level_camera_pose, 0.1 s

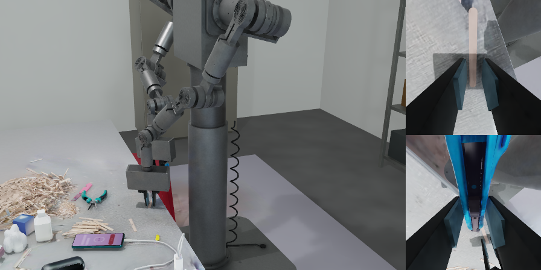R -179 809 1775, 7 100 -1, 91 -6 -40, 28. L -196 857 1625, 1 98 19, 99 1 -10, 19. Base. Camera 874, 0 34 94, 100 0 0
R455702694507600499591494460028 L451714656501598519599501490019 B500500500

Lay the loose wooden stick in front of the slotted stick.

R455702694507600499591494460000 L451715656502598519599500490017
